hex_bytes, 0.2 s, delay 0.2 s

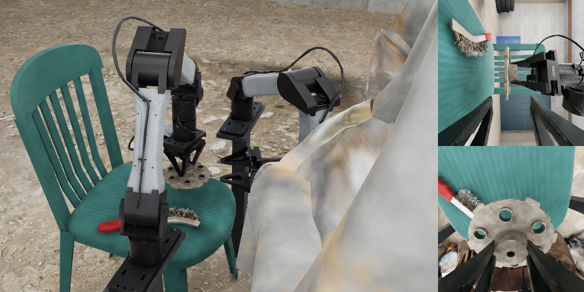R -85 782 1172, -1 100 -4, 52 4 85, 42. L 16 796 1178, -100 0 -8, 0 -100 -1, 53. Camera 1296, 0 52 85, 100 0 0

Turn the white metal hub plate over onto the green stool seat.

8008027FE80B7FC7FCFFF800800800800800800794
